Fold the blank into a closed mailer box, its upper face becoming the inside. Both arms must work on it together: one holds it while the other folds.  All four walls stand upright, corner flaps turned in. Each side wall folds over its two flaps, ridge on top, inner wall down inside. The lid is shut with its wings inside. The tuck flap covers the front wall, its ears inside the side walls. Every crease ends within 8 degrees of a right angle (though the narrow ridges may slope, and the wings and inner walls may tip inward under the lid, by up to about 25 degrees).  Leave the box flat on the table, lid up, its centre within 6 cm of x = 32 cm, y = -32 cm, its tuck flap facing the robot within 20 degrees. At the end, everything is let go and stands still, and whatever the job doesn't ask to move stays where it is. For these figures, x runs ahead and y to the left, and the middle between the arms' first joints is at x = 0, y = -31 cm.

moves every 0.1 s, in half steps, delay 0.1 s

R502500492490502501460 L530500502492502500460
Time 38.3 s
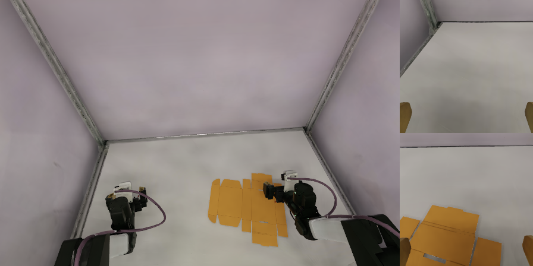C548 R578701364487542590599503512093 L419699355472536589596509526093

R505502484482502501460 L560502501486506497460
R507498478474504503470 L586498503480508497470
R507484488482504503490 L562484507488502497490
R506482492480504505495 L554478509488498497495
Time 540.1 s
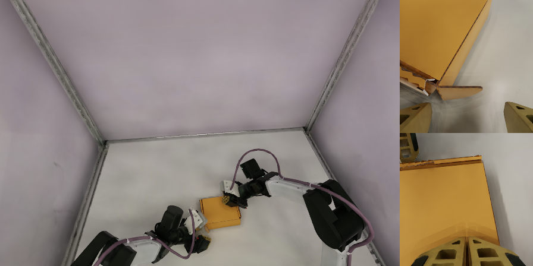C548 R518709346426567496496501600000 L500716316576562522549469418058

R505504484 L498502496
R505504484
R505504484
R505504484
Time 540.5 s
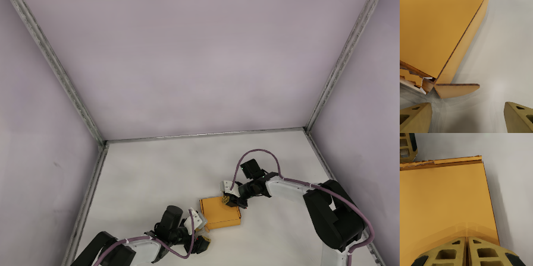C548 R518709346426567497496501600000 L500716316576561521548469418058

R505504484
R505504484
R505504484
R505504484
R505504484
R505504484
R505504484
R505504484
R505504486 L506500502
R505504488 L510500503
R505504488 L512500503
R505504490 L514502505
R505504490 L516502507
R505504490 L518502507
R505504490 L520502509
R505504490 L519502511
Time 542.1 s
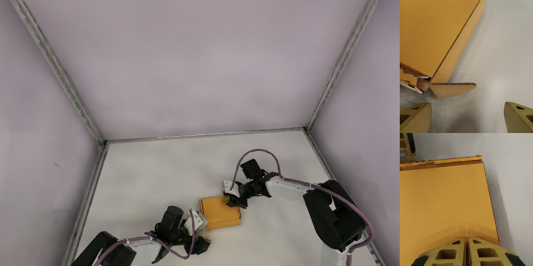C548 R518709346426567497496501600000 L500716315576562520547468418058

R505504490 L519498513500496500500
R505504490 L519494515496496498500
R505504490 L517494515494496498500
R505504490 L515496511490496499500
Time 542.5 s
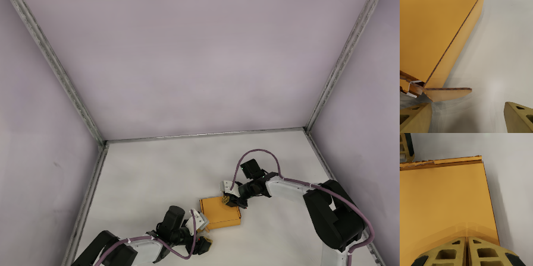C548 R518709346426567497496501600000 L502716315577561519547467418058

R505504490 L512500503482496499500
R505504490 L512498503478498497500
R505504490 L514498501476498495500
R505504490 L516496497474500493500
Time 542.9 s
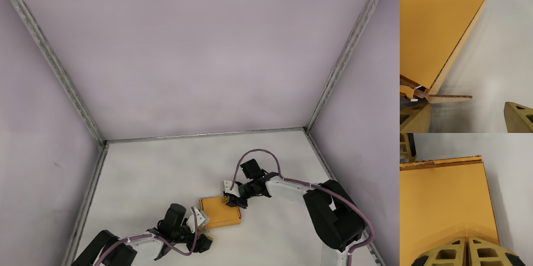C548 R518709346426567497496501600000 L502715315576563517549462421058

R505504490 L516494495472500490500
R505504490 L514492497470500490500
R503504490 L514492497468500490500
R503504490 L514492497468500490500
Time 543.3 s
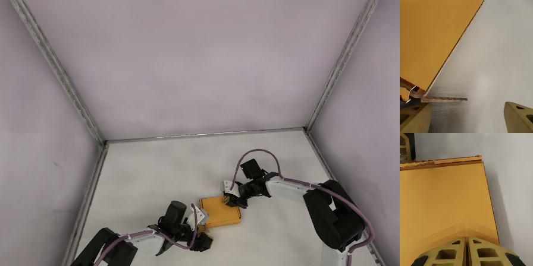C548 R518709346426567497496501600000 L503715315577562511548453426058

R505504490 L514494497476500491500
R505504490 L512496497484500493500
R505504490 L512496499488502493500
R505504490 L512498501492502496500
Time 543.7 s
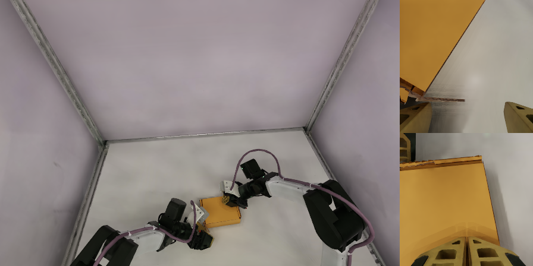C548 R518709346426567497496501600000 L503714315579561506548446431058

R505504490 L510498503492500498500
R505504490 L510500503494500498500
R505504490 L510498503
R503504490 L508498502
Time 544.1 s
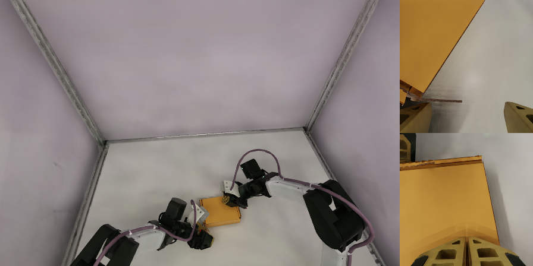C548 R518709346426567497496501600000 L503714314579561504548443433058

R503504490 L506496502
R505504490 L504496502
R505504490 L504494502
R505504490 L504494504
R505504490 L504496504
R505504490 L504496504
R505504490 L504496504
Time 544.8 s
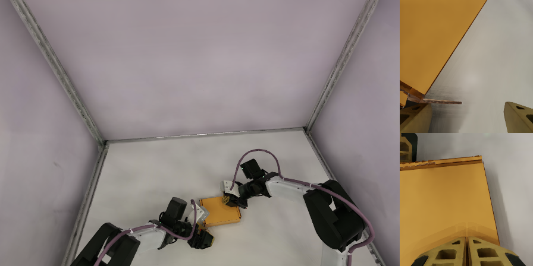C548 R518709346426567497496501600000 L504714315579561504548442434058

R503504490 L502496504
R505504490 L502496504
R505504490 L504496502
R505504490 L504496502
R505504490 L494494498
R505504490 L486492491
R505504490 L485478487508494502518
R503504490 L487464481514488509518
R505504490 L485464483521476517510
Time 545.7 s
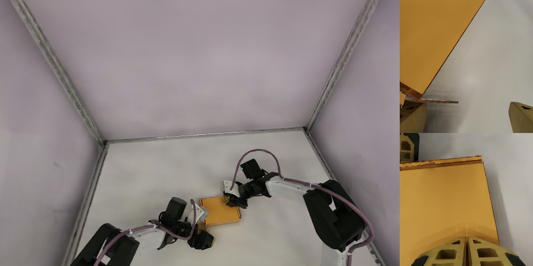C548 R518709346426567497496501600000 L504714314580560503547441434066

R505504490 L481480487525464527500
R503504490 L476498497524456533500
R503504490 L462516508522448539500
R505504490 L453528523522442541500
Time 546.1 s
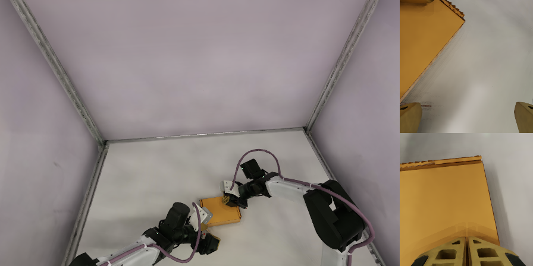C548 R518709346426567497496501600000 L507703312577561520554455429075

R503504490 L446534529522438541500
R503504490 L442536531522438541500
R503504490 L440534533524440539500
R503504490 L440528531522448533500
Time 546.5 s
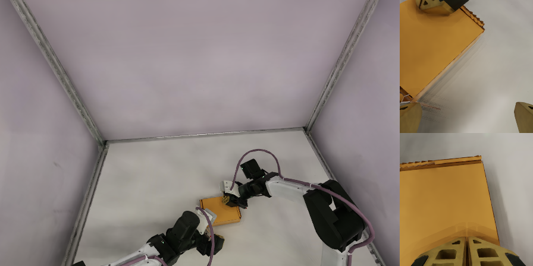C548 R518709346426567497496501600000 L507703314565566538569469435075

R505504490 L440524533522448531500
R503504490 L442522535524448531500
R503504490 L446522531522452529500
R505504490 L450516527519462525500
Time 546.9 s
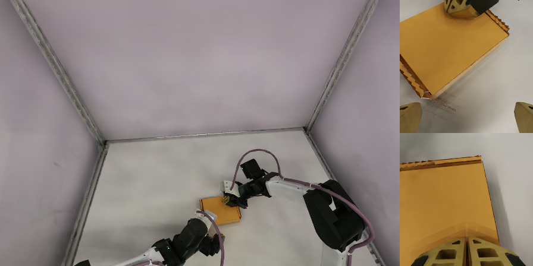C548 R518709346426567497496501600000 L505704317551567553581482445075

R505504490 L455506526515470517500
R503504490 L461500522511476513500
R503504490 L467502516509480511500
R505504490 L469502514509482511500
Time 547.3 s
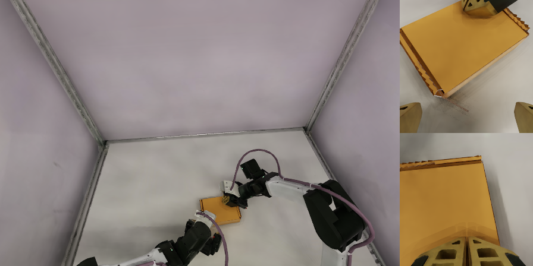C548 R518709346426567497496501600000 L503706318542568560587490451075

R505504490 L469504512507482510500
R503504490 L471506510507484510500
R503504490 L474506507506488508500
R503504490 L478508503504492508500
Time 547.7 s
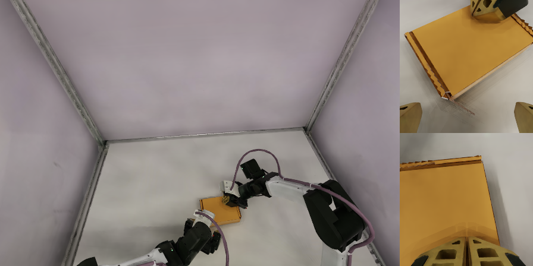C548 R518709346426567497496501600000 L502705320539567564589492455075

R503504490 L482508501502494506500
R503504490 L486510497
R505504490 L490510495
R503504490 L492510494
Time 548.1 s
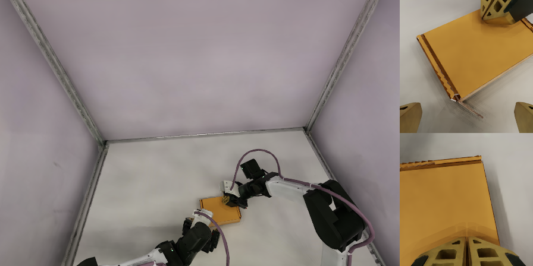C548 R518709346426567497496501600000 L500705321534566567591495458075

R503504490 L496508494
R505504490 L498506494
R503504490 L500504496
R503504490
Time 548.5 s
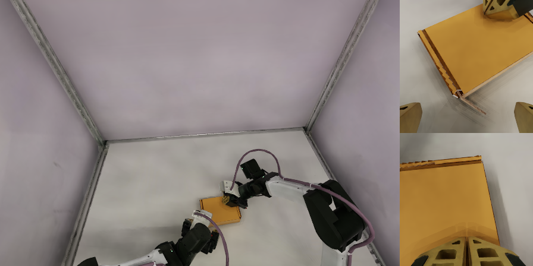C548 R518709346426567497496501600000 L499706320534566567591495458075

R503504490
R505504490
R505504490 L490522501502500500500
R503504490 L482544505506500500500
R503504490 L485554509506502500500
R503504490 L497546514508502498500
